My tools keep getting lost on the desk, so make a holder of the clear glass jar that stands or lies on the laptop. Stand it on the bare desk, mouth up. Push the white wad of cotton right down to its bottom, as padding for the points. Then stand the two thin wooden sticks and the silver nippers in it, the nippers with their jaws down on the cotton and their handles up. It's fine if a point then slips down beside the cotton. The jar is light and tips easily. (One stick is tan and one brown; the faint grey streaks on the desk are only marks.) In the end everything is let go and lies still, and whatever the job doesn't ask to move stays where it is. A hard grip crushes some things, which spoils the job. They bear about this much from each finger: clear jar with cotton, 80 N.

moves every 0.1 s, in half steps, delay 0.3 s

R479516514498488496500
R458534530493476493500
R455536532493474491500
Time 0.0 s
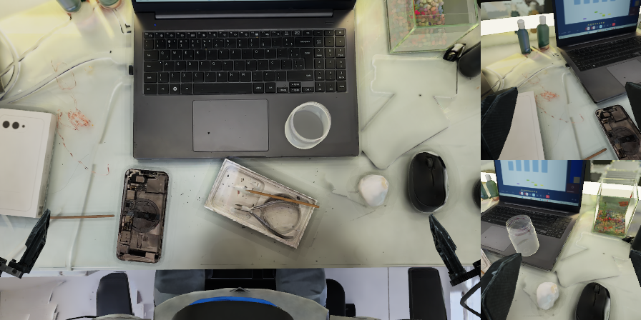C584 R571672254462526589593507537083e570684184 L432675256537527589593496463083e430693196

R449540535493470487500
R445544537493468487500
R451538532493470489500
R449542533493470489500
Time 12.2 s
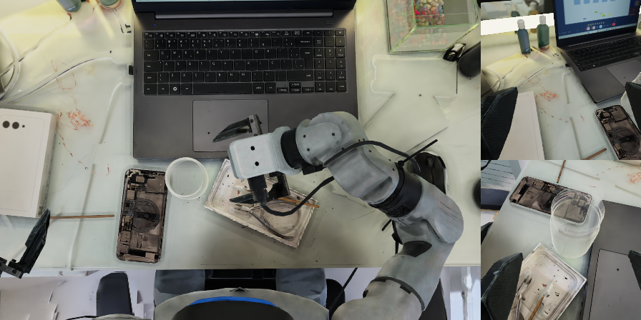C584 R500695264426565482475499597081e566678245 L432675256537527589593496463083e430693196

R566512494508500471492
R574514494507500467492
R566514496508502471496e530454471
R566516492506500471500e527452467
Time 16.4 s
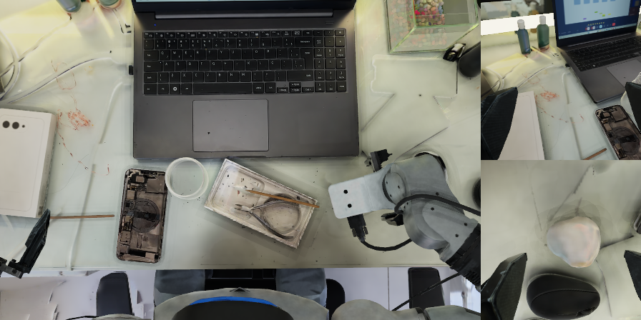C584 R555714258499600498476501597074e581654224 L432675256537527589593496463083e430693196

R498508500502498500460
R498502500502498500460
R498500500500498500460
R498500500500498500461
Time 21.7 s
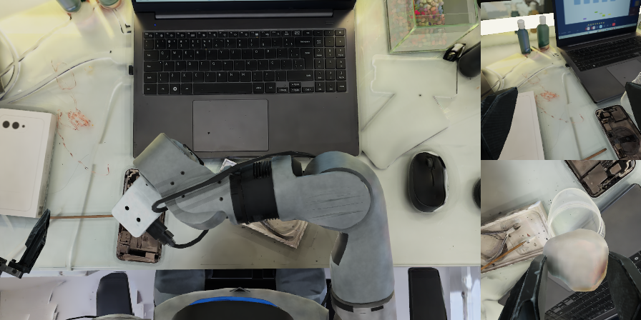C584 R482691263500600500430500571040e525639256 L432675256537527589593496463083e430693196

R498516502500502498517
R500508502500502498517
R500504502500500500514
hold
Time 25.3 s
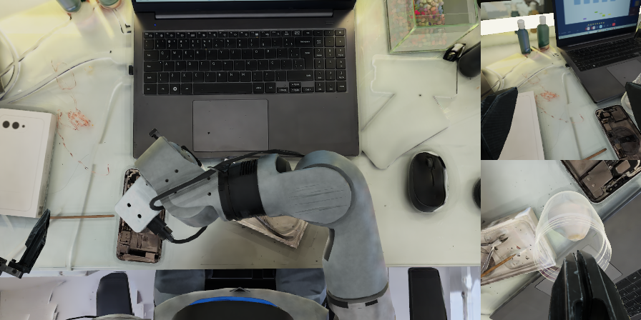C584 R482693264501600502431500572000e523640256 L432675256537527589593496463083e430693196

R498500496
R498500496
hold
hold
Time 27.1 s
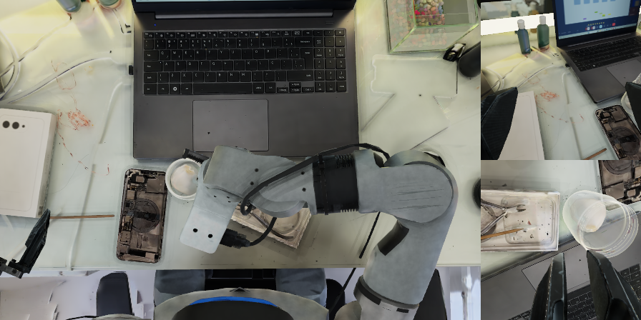C584 R493694260479598500407480530016e548642256 L432675256537527589593496463083e430693196

R533514487515452507500
R533514485514450505500e539524487
R533514485514450503500e535524487
R531510487516450503500
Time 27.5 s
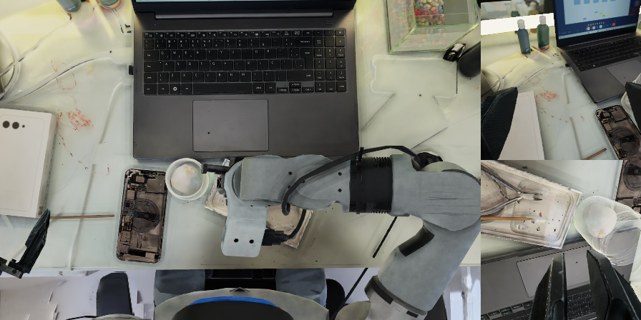C584 R499696259473596501404473503016e557645253 L432675256537527589593496463083e430693196

R533508489518450500500
R533512487516452501500
R533512487514452497500
R533512489514454497500
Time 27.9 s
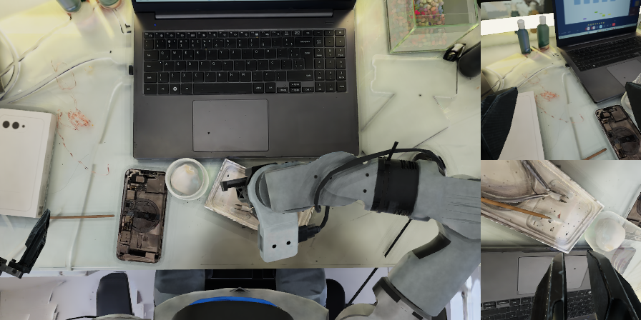C584 R506699257471596501408473471016e563648250 L432675256537527589593496463083e430693196

R533512489514452495500
R535514489513454493500
R535514487511452491500
R537514489511454489500
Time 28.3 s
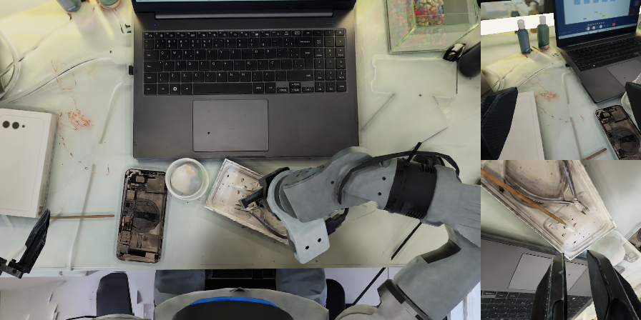C584 R511700256472596502418477448016e566649248 L432675256537527589593496463083e430693196

R537514489509454489500e506518499
R537512491509456487500e504520502
R535510491509454487500
R533510491509454485500
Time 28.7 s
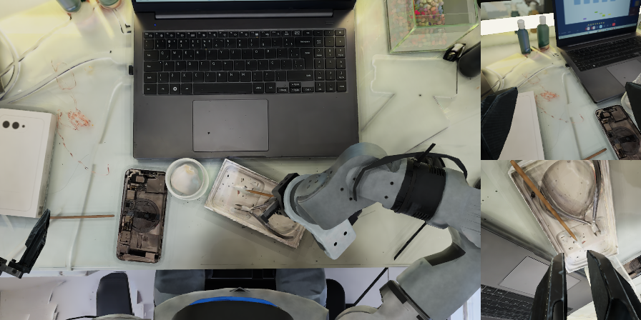C584 R517703254477597501433485427016e567650247 L432675256537527589593496463083e430693196

R523508492505470490500
R521508492503472490500
R519508490503474490500
R521510490503472488500
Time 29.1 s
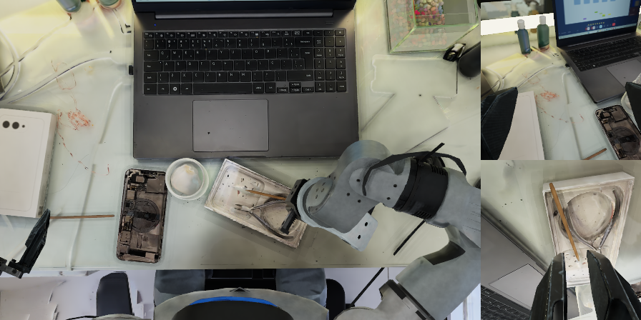C584 R523704253484599501452494413016e568653248 L432675256537527589593496463083e430693196

R513506493501480492500
R513506493499482492500
R513506491499482492500
R515508491499480490500e494492503
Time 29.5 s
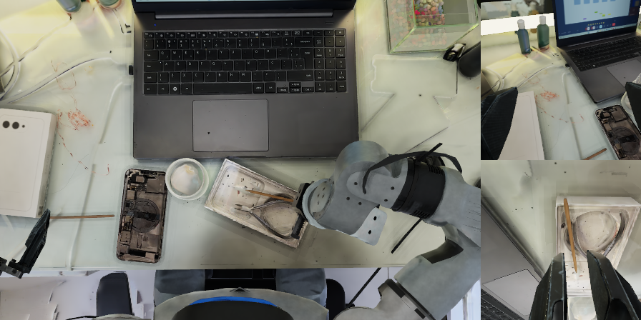C584 R526705253489599502463498407016e567653248 L432675256537527589593496463083e430693196

R515508491499478490500e494492503
R516508495499482490500
R511508493497488494500
R505504493500494496500
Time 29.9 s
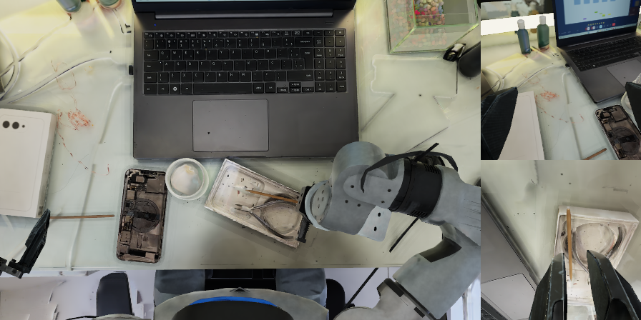C584 R528706252494600501473500404016e567653249 L432675256537527589593496463083e430693196

R502502496
R501502494
R501504494
R501502494
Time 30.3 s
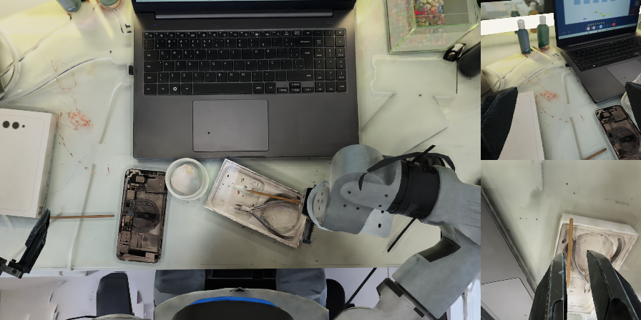C584 R529706252496600501476500403016e566653249 L432675256537527589593496463083e430693196

R502502496
hold
hold
hold
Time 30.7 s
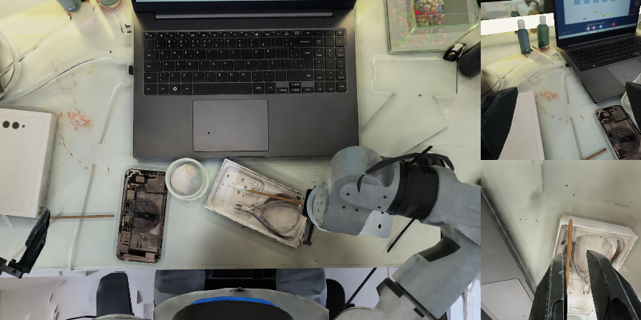C584 R529706252496600501477500403016e566653249 L432675256537527589593496463083e430693196

hold
R500506500
R502510500498500502500
R504514502
R503514506
R503512506
R503512506
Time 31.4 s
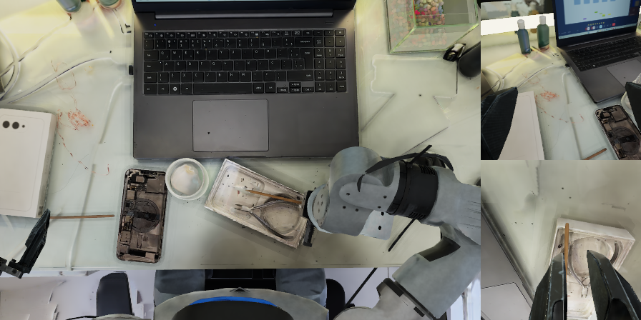C584 R530708251495600499476498403016e567655249 L432675256537527589593496463083e430693196

R504514504502496502500e506500495
R504514504
R505516508
R502514504
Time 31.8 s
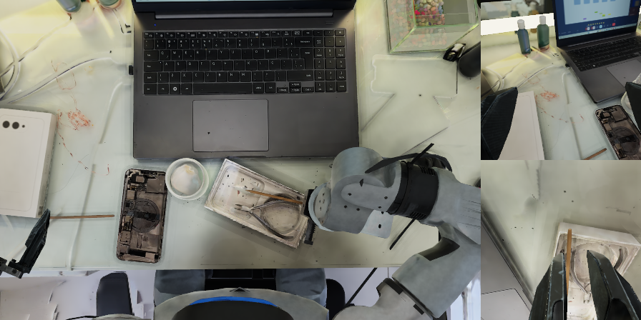C584 R530710251495600499477498403016e568657248 L432675256537527589593496463083e430693196

R500512504
R500512504
R498514502e500492498
R498514502e500486498
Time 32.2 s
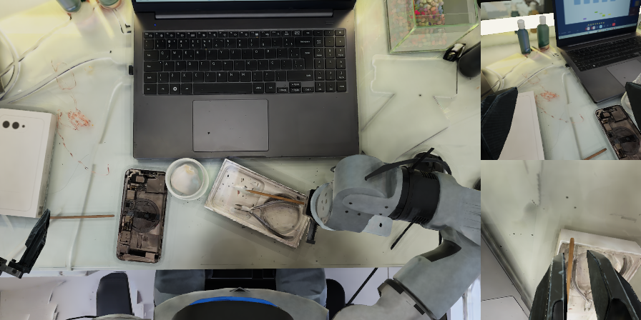C584 R531713252494600500478499403016e568657248 L432675256537527589593496463083e430693196

R500516502
R502518500
R502516502
R500500500
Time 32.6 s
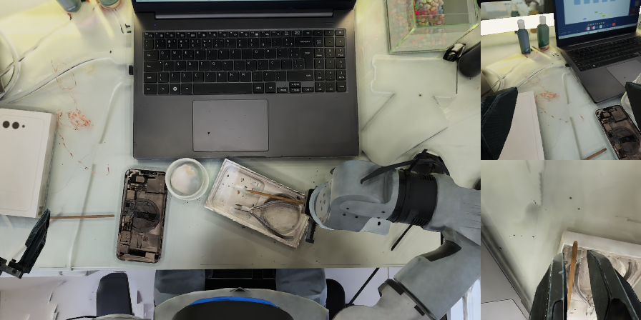C584 R530715252494600500478499402016e568657248 L432675256537527589593496463083e430693196

hold
hold
R501500494
hold
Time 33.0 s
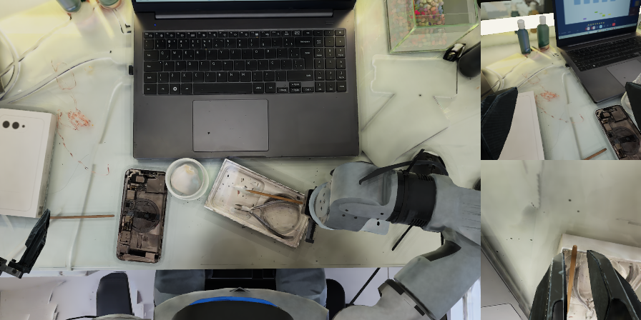C584 R531715252494600502479500402016e568657248 L432675256537527589593496463083e430693196

hold
hold
hold
hold
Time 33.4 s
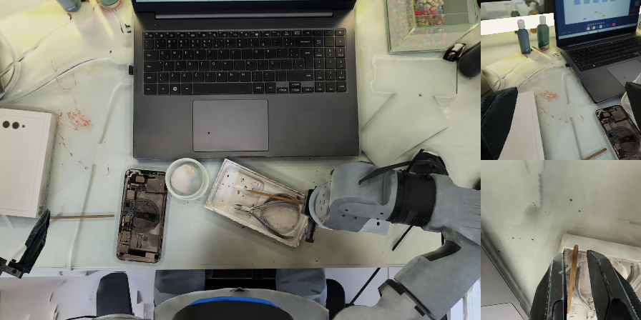C584 R531715252494600501478499402016e568657248 L432675256537527589593496463083e430693196

R500500500500500500484
R498500502500500500484
R500500502500500500495
hold
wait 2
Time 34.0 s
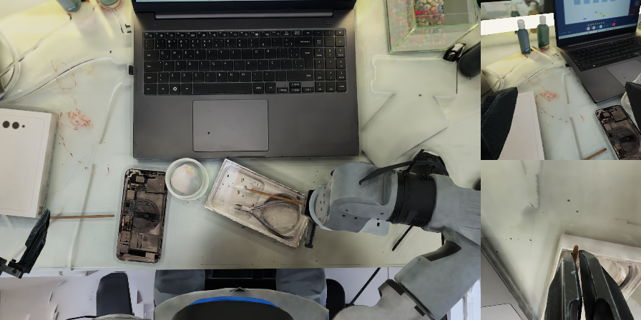C584 R531715252494600500478499402003e568657248 L432675256537527589593496463083e430693196

hold
hold
hold
hold
hold
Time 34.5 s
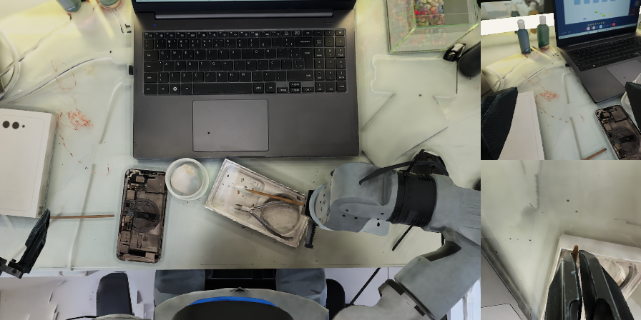C584 R531715252494600500479499402003e568657248 L432675256537527589593496463083e430693196

R498478500
R498454500
R492438495492518501498
R487436491484534499498
R481450486478546498498
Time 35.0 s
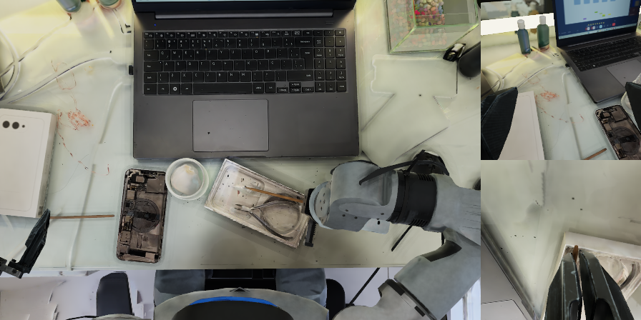C584 R530712253495600503479501402003e568653248 L432675256537527589593496463083e430693196

R479462484476548498498
R479470486476550500498
R477474490476550500498
R475476492476550500498
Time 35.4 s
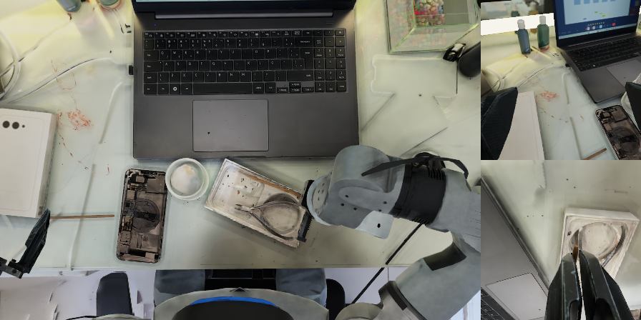C584 R528701253496600498460496408003e564642247 L432675256537527589593496463083e430693196

R473478494478550500498
R475478494478550502498
R474480496478550502498
R472480496478550504498
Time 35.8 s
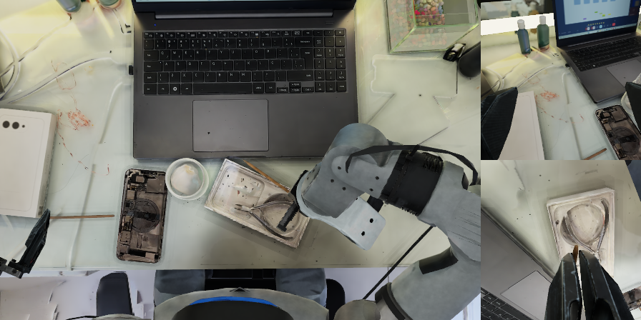C584 R523696253495599487434487426003e559635247 L432675256537527589593496463083e430693196

R470480499478550504498
R470480499478550504498
R468480501478548504498
R466478503478548504498
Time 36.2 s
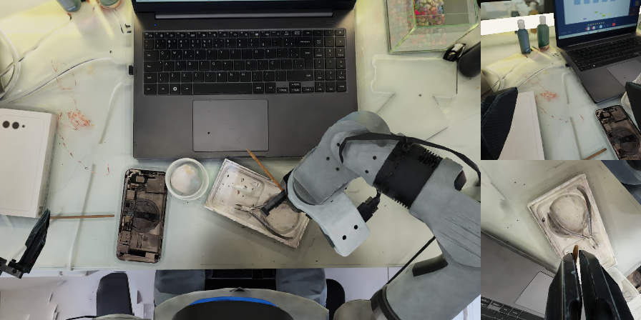C584 R520693252491597479419481445003e556631246 L432675256537527589593496463083e430693196

R466476503478550506498
R466474503476550506498
R464474503476550506498
R462474505476548506498
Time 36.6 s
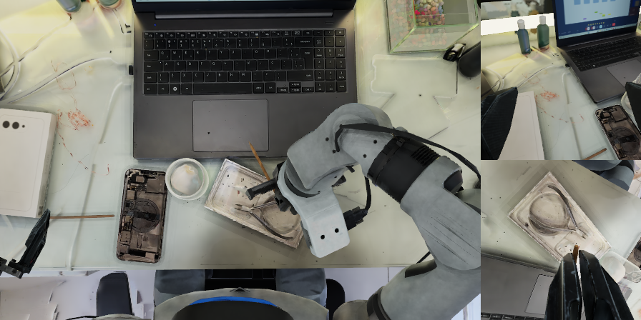C584 R514689252482594470407474474003e552628246 L432675256537527589593496463083e430693196

R461472507477548508498
R461470507475548508498e508504499
R459468508475548508498e514508501
R454466504473546510498
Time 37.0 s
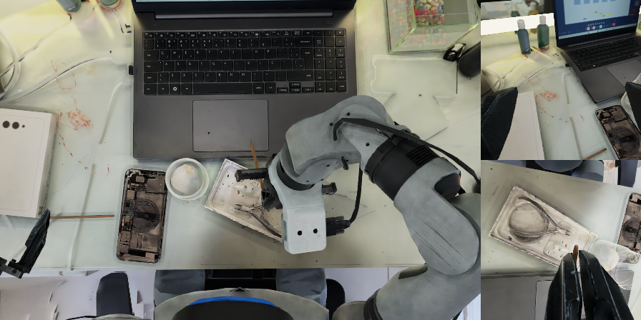C584 R509686252473590465405470498003e551626245 L432675256537527589593496463083e430693196

R452462504473542508498
R452462504471540509498
R450460506469540509498
R448460507467540509498e498502504
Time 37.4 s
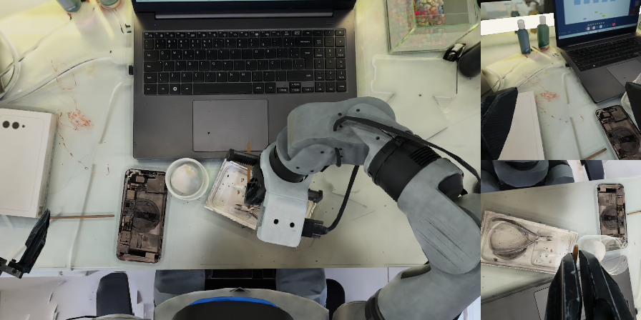C584 R502681253460583461409469527003e551627245 L432675256537527589593496463083e430693196

R446456507465540509498e496504504
R440450505463534509498
R438448505461530507498
R434444508458526506498
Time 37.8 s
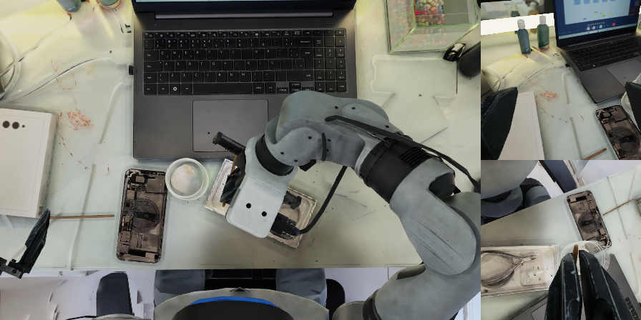C584 R494675254448574457419473552003e549626246 L432675256537527589593496463083e430693196

R433440510454524506498
R431436510454516502498
R429432512452510500498e446528531
R453448512468506501498e468524523
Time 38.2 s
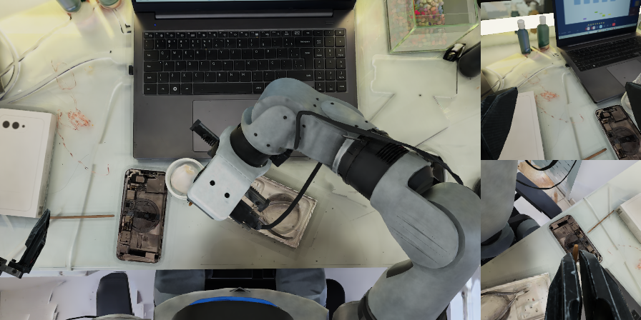C584 R484668253441562448427487567003e544627248 L432675256537527589593496463083e430693196

R479462510484506503498
R494476503
R496486502
R496486502
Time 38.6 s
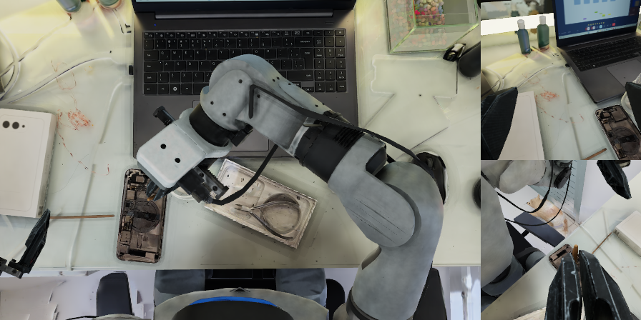C584 R475661255440552439430502571003e537630252 L432675256537527589593496463083e430693196

R496486502
R498490502
R498494502
hold
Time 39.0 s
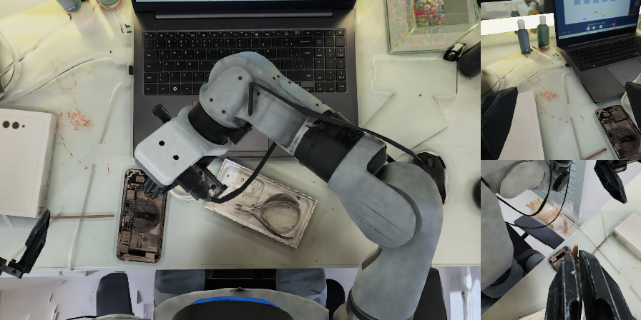C584 R475660255440551439430502571003e537630252 L432675256537527589593496463083e430693196

hold
hold
hold
R484506501
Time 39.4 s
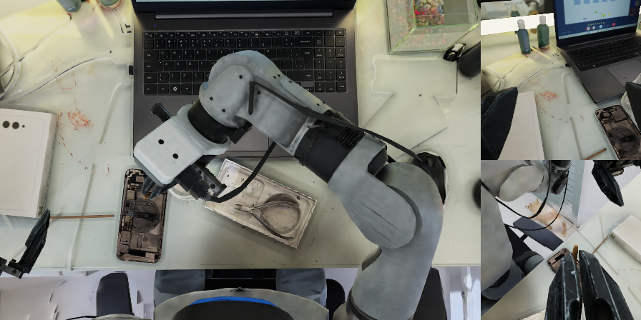C584 R475660255439550439430502572003e536630252 L432675256537527589593496463083e430693196

R468512503
R476534506
R495552512e512544527
R507566511e525552530
R510574505
R506566503506496499498
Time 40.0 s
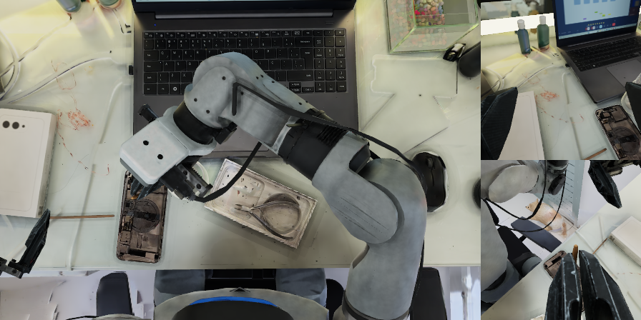C584 R471666256438549438431503572003e535635254 L432675256537527589593496463083e430693196

R508568503506496501498
R508562503
R508556501
R506542497
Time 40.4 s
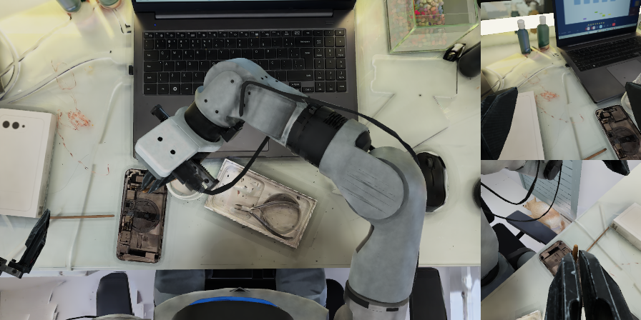C584 R472676257438549439431502572003e537641258 L432675256537527589593496463083e430693196

R504532498
R504518498502498500514
R502512498502498500514
R502506498500498498510
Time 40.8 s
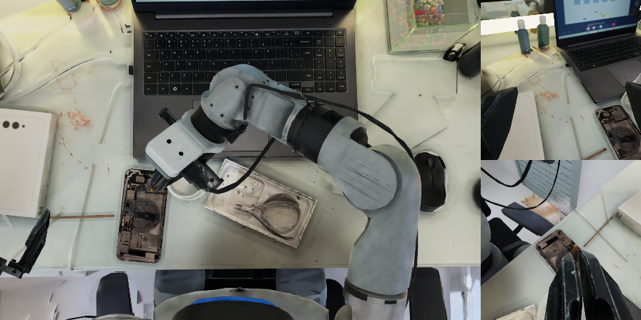C584 R473683258438550439430501572003e537645259 L432675256537527589593496463083e430693196

R502506498
R502506496
R502506496
R502506496
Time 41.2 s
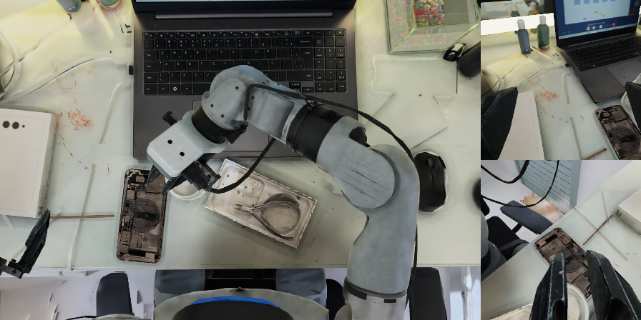C584 R473684258438550439430501572015e537646259 L432675256537527589593496463083e430693196

R508492503
R515476513
R529450528
R534428539
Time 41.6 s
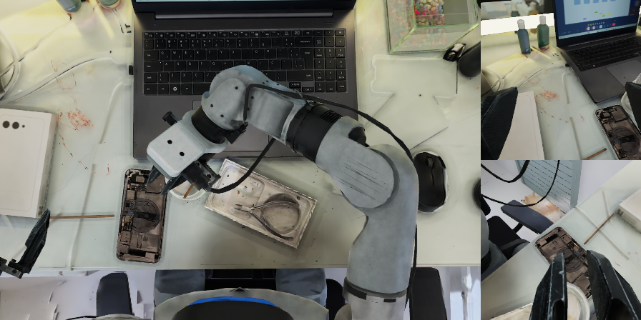C584 R474684258439550439430502571015e537646259 L432675256537527589593496463083e430693196

R523442528e516492497
R507470513e510500499
R500488504
R500494504
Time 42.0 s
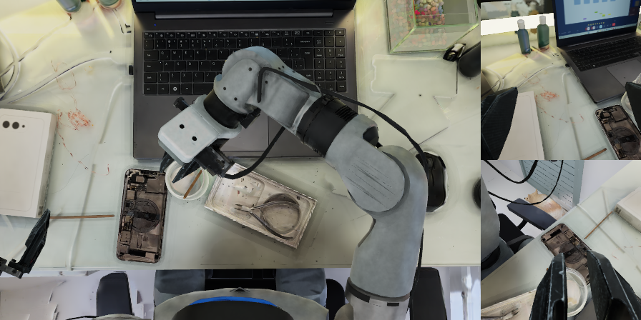C584 R479676263439550438430503571015e539644259 L432675256537527589593496463083e430693196

R500496502
R500496502
hold
hold
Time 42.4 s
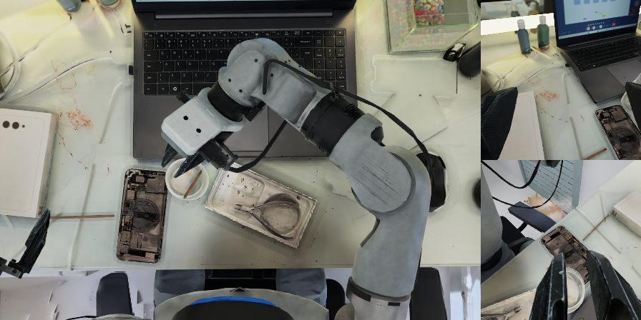C584 R479675263439550438430502571015e540644259 L432675256537527589593496463083e430693196

R506500499516492503500
R512504499531484505500
R516506495539478507500
R515510493539474505500
R517510490538474503500
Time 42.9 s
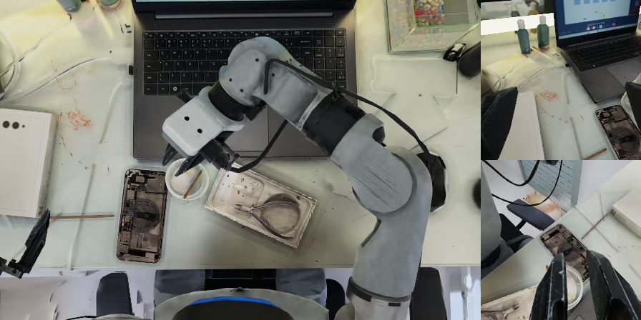C584 R481675263441555441426494567015e540643258 L432675256537527589593496463083e430693196

R517510492540472502500
R519512492540472500500
R519514492538472501500
R519516492538472499500
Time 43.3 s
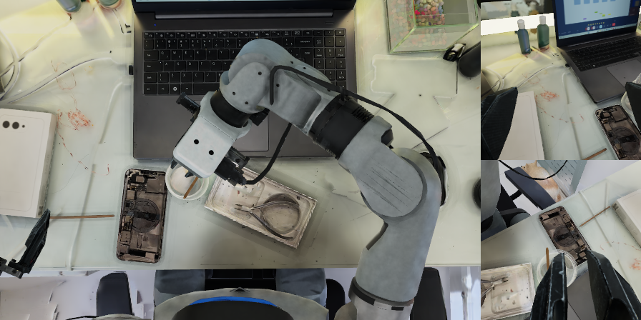C584 R483676263448568447418477552015e542641257 L432675256537527589593496463083e430693196

R520514494538472499500
R521516492536470497500
R524516494536470497500
R523518492534470495500
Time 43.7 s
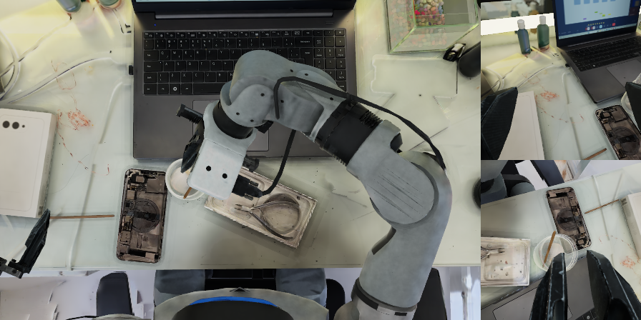C584 R487678262456579457411468531015e544638255 L432675256537527589593496463083e430693196

R523518492534470495500
R523520492534470493500
R523520492534468493500
R523522490533466491500
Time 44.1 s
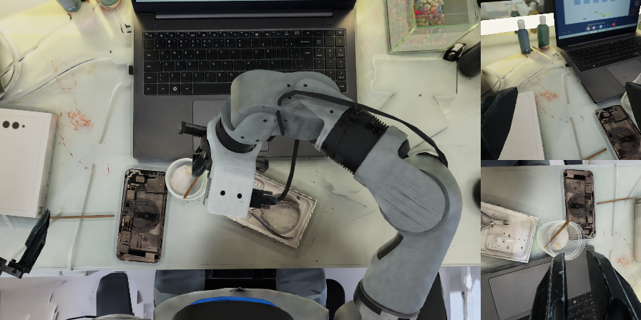C584 R490679262463587467407465511015e545635254 L432675256537527589593496463083e430693196

R525520490531466491500
R525520490529466491500e514504497
R525522492529464491500e516506499
R525524492529464489500
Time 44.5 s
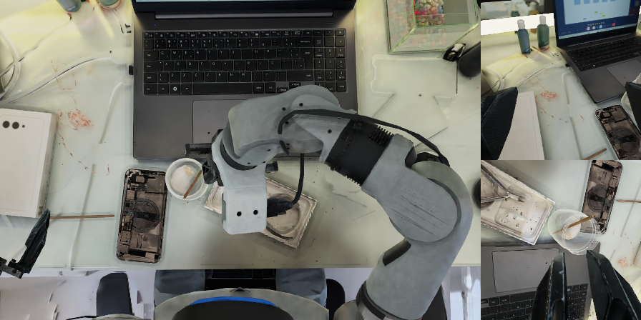C584 R494682261472594481406470486015e546633252 L432675256537527589593496463083e430693196

R525524492529462489500
R527524490525462488500
R529524489525460488500
R531526489523460488500
